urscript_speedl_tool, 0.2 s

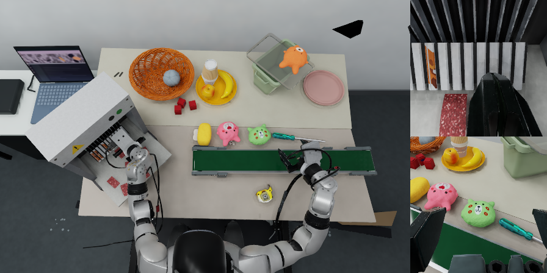R 289 808 271, -34 43 84, 93 1 37, 82. L -316 908 334, -63 50 60, 69 0 73, 0. Camera 1034, 0 93 36, 100 0 0

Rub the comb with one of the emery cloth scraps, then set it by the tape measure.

speedl(in_tool([0.000, 0.000, 0.000, 0.00, 0.00, 0.00]), a=5) # right
rq_move(0) # right
speedl(in_tool([-0.061, -0.087, -0.021, 0.07, -0.05, 0.01]), a=5) # left
rq_move(128) # left
